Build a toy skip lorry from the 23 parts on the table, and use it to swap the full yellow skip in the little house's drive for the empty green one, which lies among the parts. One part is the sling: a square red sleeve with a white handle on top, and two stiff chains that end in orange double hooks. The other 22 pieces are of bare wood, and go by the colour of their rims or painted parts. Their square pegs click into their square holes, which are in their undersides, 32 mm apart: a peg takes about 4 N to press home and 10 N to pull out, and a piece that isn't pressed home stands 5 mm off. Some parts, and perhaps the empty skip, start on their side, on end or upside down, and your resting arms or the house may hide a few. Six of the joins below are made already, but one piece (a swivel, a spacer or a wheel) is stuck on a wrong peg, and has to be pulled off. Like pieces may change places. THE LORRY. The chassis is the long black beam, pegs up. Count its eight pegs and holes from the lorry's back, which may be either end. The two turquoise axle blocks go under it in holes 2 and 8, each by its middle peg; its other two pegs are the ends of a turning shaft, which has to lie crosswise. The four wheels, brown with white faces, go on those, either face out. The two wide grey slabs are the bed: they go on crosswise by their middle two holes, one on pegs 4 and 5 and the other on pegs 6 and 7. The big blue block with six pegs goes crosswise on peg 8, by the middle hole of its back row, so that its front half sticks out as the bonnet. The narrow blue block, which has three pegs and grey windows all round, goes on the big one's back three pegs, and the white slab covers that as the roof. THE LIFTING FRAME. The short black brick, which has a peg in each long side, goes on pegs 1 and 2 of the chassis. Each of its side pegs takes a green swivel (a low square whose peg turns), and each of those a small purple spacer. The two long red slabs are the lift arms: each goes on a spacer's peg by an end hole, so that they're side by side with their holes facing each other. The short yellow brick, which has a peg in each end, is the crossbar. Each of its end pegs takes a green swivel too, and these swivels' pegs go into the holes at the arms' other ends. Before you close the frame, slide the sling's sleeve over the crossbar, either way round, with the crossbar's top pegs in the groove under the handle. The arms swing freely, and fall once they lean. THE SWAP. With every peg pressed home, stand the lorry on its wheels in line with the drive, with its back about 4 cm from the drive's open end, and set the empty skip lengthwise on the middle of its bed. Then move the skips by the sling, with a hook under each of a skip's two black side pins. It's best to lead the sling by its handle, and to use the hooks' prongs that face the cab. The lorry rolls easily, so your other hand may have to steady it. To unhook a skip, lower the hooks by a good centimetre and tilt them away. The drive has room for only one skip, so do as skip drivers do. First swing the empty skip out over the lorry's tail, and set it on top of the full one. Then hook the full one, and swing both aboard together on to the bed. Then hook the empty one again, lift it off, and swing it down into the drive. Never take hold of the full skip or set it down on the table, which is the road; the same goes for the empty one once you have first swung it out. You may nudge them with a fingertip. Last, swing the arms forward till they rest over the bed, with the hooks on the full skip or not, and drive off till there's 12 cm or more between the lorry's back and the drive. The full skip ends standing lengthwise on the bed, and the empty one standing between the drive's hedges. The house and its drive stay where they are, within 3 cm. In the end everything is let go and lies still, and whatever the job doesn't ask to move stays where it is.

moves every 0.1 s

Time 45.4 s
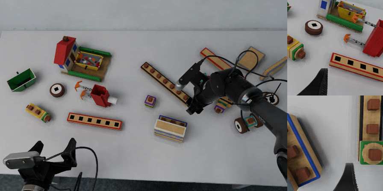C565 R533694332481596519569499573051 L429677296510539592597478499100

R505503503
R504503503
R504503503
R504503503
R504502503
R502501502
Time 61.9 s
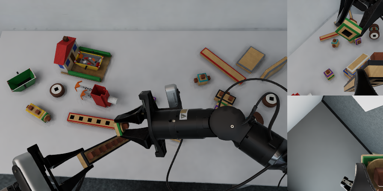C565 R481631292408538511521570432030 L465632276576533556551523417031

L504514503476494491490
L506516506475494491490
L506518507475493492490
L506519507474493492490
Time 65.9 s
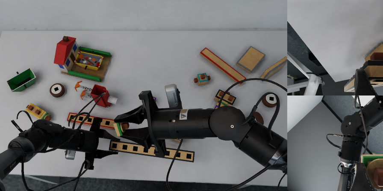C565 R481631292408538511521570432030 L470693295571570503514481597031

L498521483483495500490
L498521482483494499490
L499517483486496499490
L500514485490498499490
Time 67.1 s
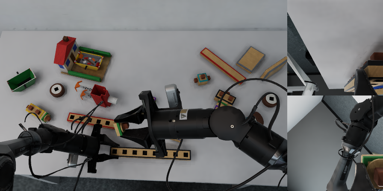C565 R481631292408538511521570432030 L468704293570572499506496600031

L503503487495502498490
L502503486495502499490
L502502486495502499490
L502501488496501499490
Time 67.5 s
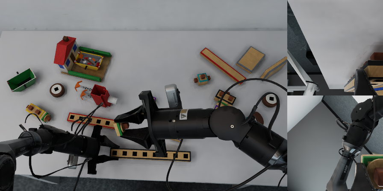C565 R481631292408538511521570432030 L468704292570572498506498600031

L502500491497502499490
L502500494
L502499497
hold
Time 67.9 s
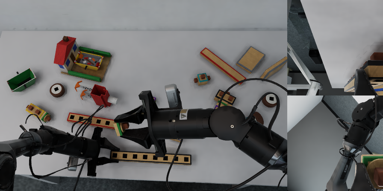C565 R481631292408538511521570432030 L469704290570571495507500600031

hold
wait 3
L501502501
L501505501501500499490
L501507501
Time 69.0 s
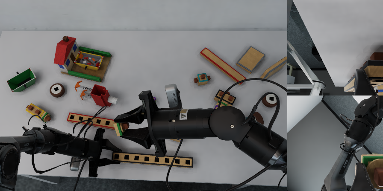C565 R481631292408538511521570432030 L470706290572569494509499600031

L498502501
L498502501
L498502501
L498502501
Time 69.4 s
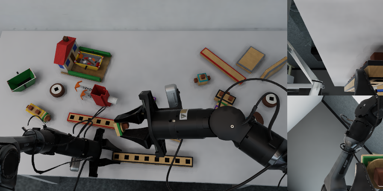C565 R481631292408538511521570432031 L470706290572569494508499600031

L499502501
L499502501
L499502501
L500500500
R500499500 L501499499500500500490
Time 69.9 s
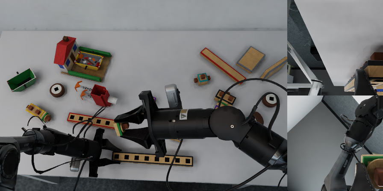C565 R481631292408538511521570432031 L470706290572569495508499600031

L500500499500500500528
L500500499500501500528
L500499499500501500522
hold
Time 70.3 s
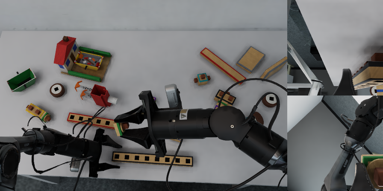C565 R481631292408538511521570432031 L470706290572569495508500600057

hold
hold
hold
L495493501
L490486503501500499500
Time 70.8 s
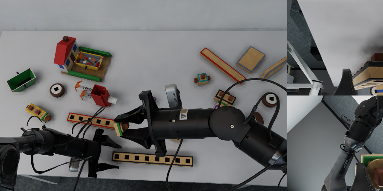C565 R481631292408538511521570432031 L469706289572569494508500600057

R502500501503500499490 L485480502504502500500
R504501503505499498490 L482476502506505501500
R509503505510499496490 L486476502512509503500
R512504506513498495490 L490478502516512504500
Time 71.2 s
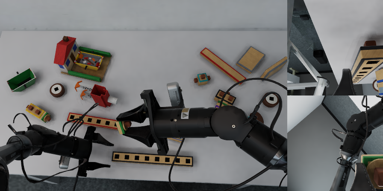C565 R482632294409540513523573436031 L463699290570571496514492599057

R514505506515497493490 L493481503518513505500
R515508506515497492490 L494482503519513506500
R516511505515496491490 L494482504520514507500
R517511504515496491490 L495481503521514507500
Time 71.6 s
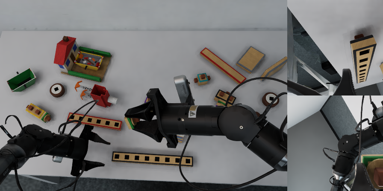C565 R487633297412544519530581450031 L461694290565576502528473592057

R517512504515496491490 L495481503521515507500
R517512505515496491490 L495481502521515508500
R518512505515496490490 L494481502521514508500
R518512505514496490490 L494480502521514509500
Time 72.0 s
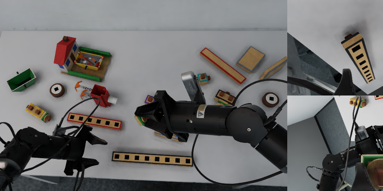C565 R493635299416549524539585464031 L458689291560580510544457579057

R518512505514496489490 L494480502521513509500
R519512505514496489490 L493479502521513510500
R519514506514496488490 L492480502521513510500
R519516507513496488490 L492480502521513511500
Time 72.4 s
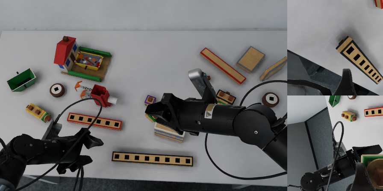C565 R499637302421554530549584479030 L455684291553582521558447561057

R520519509513496486490 L491481502520512511500
R520522510512496485490 L490482502520512512500
R521526511512496484490 L489483502520511513500
R522529512511496483490 L488483502521511514500
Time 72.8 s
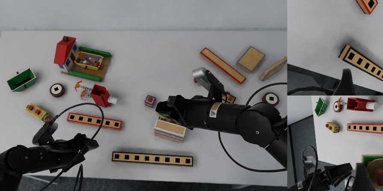C565 R505643306429561535562578491030 L452680290546583531572444541057

R524533513511496482490 L487484503520511514500
R524536515510496481490 L485485505521510515500
R517527510507497486490 L490488506515507510500
R516529511505496486490 L490490506514506510500
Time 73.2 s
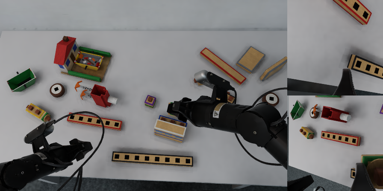C565 R512652309439569539575566500030 L448677290539582542583449524057

R517534513505496485490 L489491506514506511500
R516534513504496485490 L489491506514506510500
R518537512504496484490 L489493506513506511500
R520539512503495483490 L489495505512506511500
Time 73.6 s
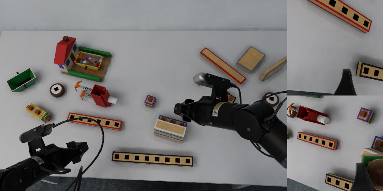C565 R518662312449577539584554505030 L444675291533580550589456512057

R520539511503495484490 L488495506512505511500
R521540509502494483490 L488496506512505511500
R522541508501494483490 L488495506512506512500
R522540507501493484490 L489495506512505511500
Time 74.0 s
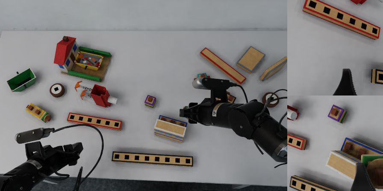C565 R525674315461584538592538511030 L440675291526578556594467503057

R523540505500492484490 L489494507512506512500
R525541503500491483490 L489493507512506512500
R523537502500492484490 L490493507512506511500
R524537500499491484490 L490492507512506512500
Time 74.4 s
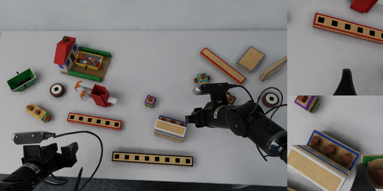C565 R533685316473590534596522518030 L437674293520575563598479494057

R526538499498490484490 L490491507513506513500
R524535498498490486490 L490491507512505511500
R522532496498490487490 L492491507511505510500
R519528495498491488490 L493491507510504509500
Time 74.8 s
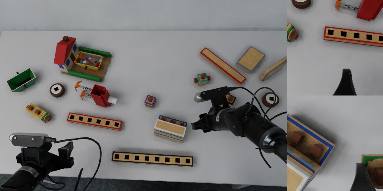C565 R540695315484594530596508527030 L433673294515571569599492487057

R517525495497492490490 L495491506509504508500
R515522496497493491490 L496492505509504507500
R512518496498494493490 L497492505507503505500
R508516497499496496490 L499493505506502503500
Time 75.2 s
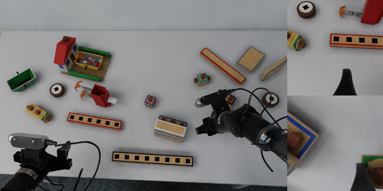C565 R544700314490596527594501533030 L432672294512568573599499484057

R505515497499497497490 L500494504505502502500
R503515497499498498490 L501494504504501501500
R502515497 L501494503504501501500
R502515497 L501494504504501501500
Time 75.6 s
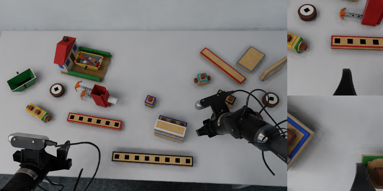C565 R545703314490596527594500534030 L431672295512567574599501483057

R502514497 L501495503503501501500
R502511497 L500497502
R502508497 L500498501
R502507497
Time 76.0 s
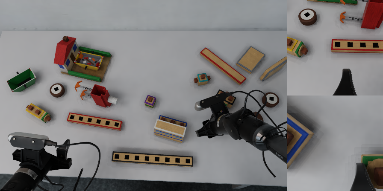C565 R545705314490596527594500534030 L431671296512565575598502482057

R502506497
R502505497
R501503498
hold
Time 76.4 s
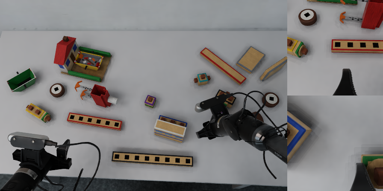C565 R546706313491596526594499535030 L431671296512565575598502482057

hold
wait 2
R500503500
R500506500
R500506500
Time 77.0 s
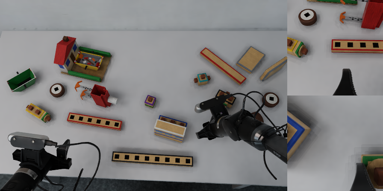C565 R546708313491596526594499535030 L431671296512565575598502482057

R501506500
R501507500
R501506500
R500503500
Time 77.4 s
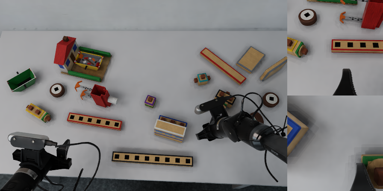C565 R546710313491596526594499535030 L431671296512565575598502482057

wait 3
R500500501
R500499501
R500499501500500500528
R500499501500500500528
R500499501500500500522
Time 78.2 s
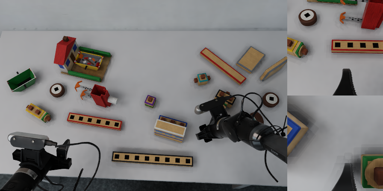C565 R546710313491596526594499535055 L431671296512565575598502482057

hold
hold
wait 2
R501491499
R501483497
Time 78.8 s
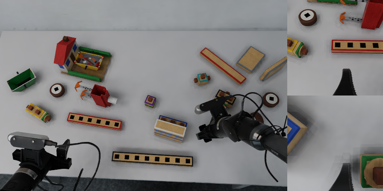C565 R546709313491596526594499535057 L431671296512565575598502482057

R502472495 L500498500
R502466494501500501500 L500496499502500500500
R500452500507500503500 L500480496507500499500
R497441507512501506500 L500465492512501498500
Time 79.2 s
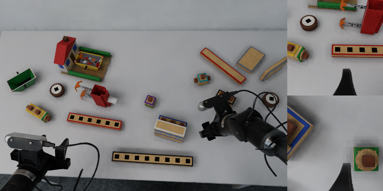C565 R546697313490595531593499536057 L432666295513560579598502482057

R501453511511503506500 L508460498509505499500
R506472512507505504500 L515465506503509501500
R510486512504506503500 L519469513498511503500
R508492508502504502500 L516481510497509502500
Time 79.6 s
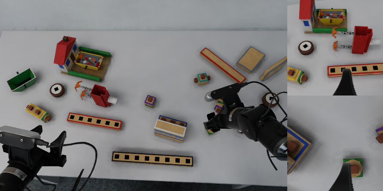C565 R549688317488591539595499531057 L435652298519554582596505474057

R508495508502504501500 L519486514495510502500
R510497510502505501500 L522488519494511502500
R512499512502506501500 L526485524493513502500
R509499511502505502500 L521489519495510502500
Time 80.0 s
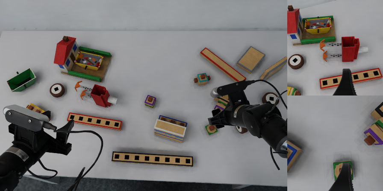C565 R553688319490591540597499525057 L442646304528558577592507462057

R508500511502504502513 L522491520495510501492
R510501512502504501513 L525493523494510501492
R511502513502505501506 L528491528495512502500
R508500511502504501500 L523495521496510501500
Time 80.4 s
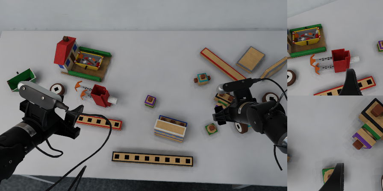C565 R557689322492591541598499520069 L450642312534562571587507452050

R508500510503504501500 L524497522496510501500
R510500511503504501500 L527498525496511501500
R512501512502505501500 L531498529496512501500
R509502509502504501500 L525499521497509501500
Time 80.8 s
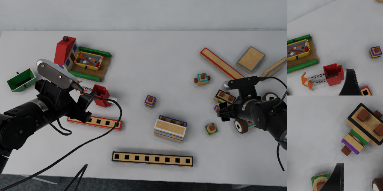C565 R561690325494590543599499516069 L459640321541565564581508441050

R509501509502504501500 L526502521497509501500
R511501509502505501500 L528504524496509500500
R513502509502505501500 L532504529497511500500
R509501508502504501500 L525504522497508500500
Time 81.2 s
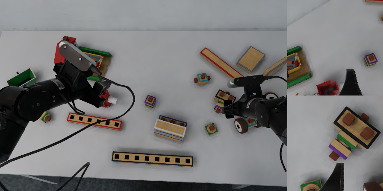C565 R565691327496590544599499511069 L468641329546568557574507433050

R509501508502504501500 L526506521498508500500
R511502508502504501500 L529508522497509500500
R513502509502505501500 L533511526497510500500
R509501508502504501500 L526510519498508500500
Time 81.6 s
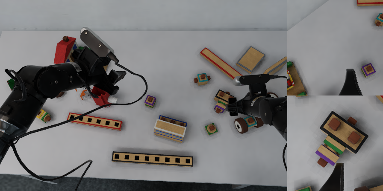C565 R569692328498590544600499506069 L477644337550570551567506426050

R509501507502504501500 L527512518498508500500
R511501507502504501500 L530513519498508499500
R513501508502505500500 L534516523498509499500
R510500507502503500500 L526514517498507499500
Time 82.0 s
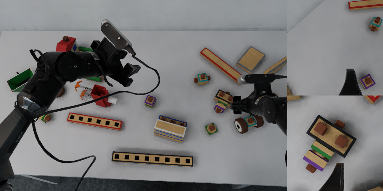C565 R573694330500589545600499501069 L486648343554571546560506420050

R510500507502504501500 L526515516498507499500
R512500508503504500500 L529517517498508499500
R513500508503505500500 L533520519498509499500
R510500507503504500500 L526518513498507499500
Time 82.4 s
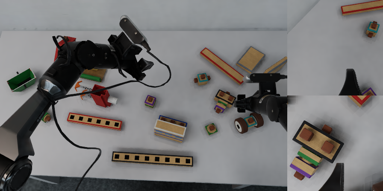C565 R577694331502589546600499497069 L495654349558571540553505415050

R511500506502504501500 L526519512498507499500
R512501506502504500500 L528521513498508499500
R514502506502504500500 L532525514499509499500
R510500506502503500500 L525521509498507499500
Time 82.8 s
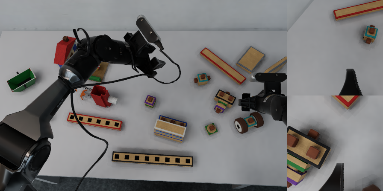C565 R581696332505589546600498493069 L504661354561572534545504411050

R510500505502504501500 L525522508498506499500
R511500505502504501500 L527524509499506499500
R514500506503504500500 L531528510498508499500
R510500506503503500500 L525523507498506499500
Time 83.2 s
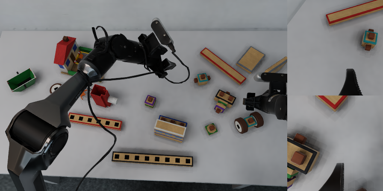C565 R585696332507588546599498489069 L513669357563572529539504408050

R510500506502503500500 L524524504498506499500
R511501505502504500500 L525527503498507498500
R514501504502505500500 L529531504498508498500
R511499505503504500500 L523525503499506499500
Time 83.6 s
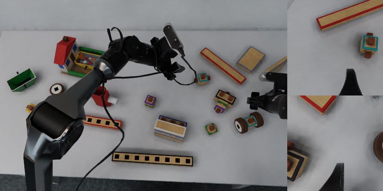C565 R589697333509588547599498485069 L521678359565572524532502405050

R511500504502504500500 L522526501499506499500
R512501504502504500500 L524528501499506498500
R513501503502504500500 L526531501499507498500
R510500504502503500500 L521527500498505499500
